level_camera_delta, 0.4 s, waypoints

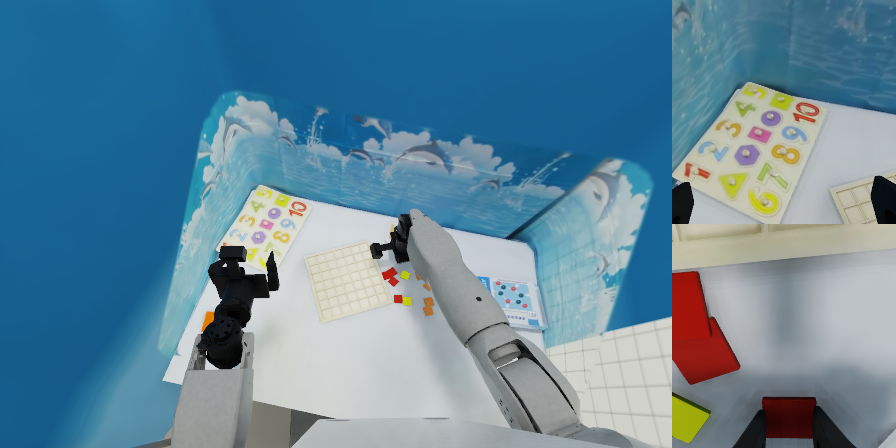R 201 899 392, 1 100 -2, -19 2 98, 23. L -194 619 273, -1 39 92, 100 1 1, 89. Base. Head 0 60. Camera 913, -1 87 50, 100 1 0

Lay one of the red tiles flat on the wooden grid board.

R500500502500500500515 L500500500 B500500500
